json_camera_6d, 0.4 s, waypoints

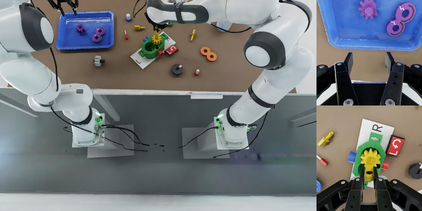R -8 -397 1011, -3 28 96, 84 53 -13, 17. L -455 -470 1000, 2 54 84, 99 -10 4, 58. Camera 1001, 1 -31 -95
{"right": {"position": [-0.008, -0.397, 1.011], "rotation": [0.543, -0.802, 0.249, 0.839, 0.529, -0.128], "gripper": 0.017}, "left": {"position": [-0.455, -0.470, 1.000], "rotation": [-0.104, -0.834, 0.542, 0.994, -0.097, 0.042], "gripper": 0.058}}

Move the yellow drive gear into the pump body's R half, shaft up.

{"right": {"position": [-0.008, -0.395, 1.016], "rotation": [0.543, -0.802, 0.248, 0.839, 0.531, -0.123], "gripper": 0.000}, "left": {"position": [-0.455, -0.470, 1.000], "rotation": [-0.104, -0.834, 0.542, 0.994, -0.097, 0.042], "gripper": 0.058}}
